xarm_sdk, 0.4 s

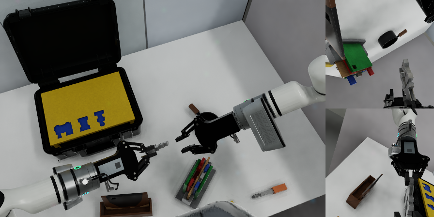R 316 -126 200, 12 83 -54, 87 17 46, 23. L 319 -44 215, 13 -97 -23, 88 0 48, 8. Camera 90 12 841, 45 -17 -88, -35 -94 0
right.set_servo_cartesian([316.4, -126.0, 199.5, 139.4, -44.8, 132.2])
right.set_gripper_position(315)
left.set_servo_cartesian([319.2, -44.1, 215.2, 115.5, 58.1, 29.4])
left.set_gripper_position(112)

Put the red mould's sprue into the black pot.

right.set_servo_cartesian([320.0, -107.7, 211.5, 125.0, -54.7, 140.0])
right.set_gripper_position(329)
left.set_servo_cartesian([319.2, -44.1, 215.2, 115.6, 58.1, 29.5])
left.set_gripper_position(0)
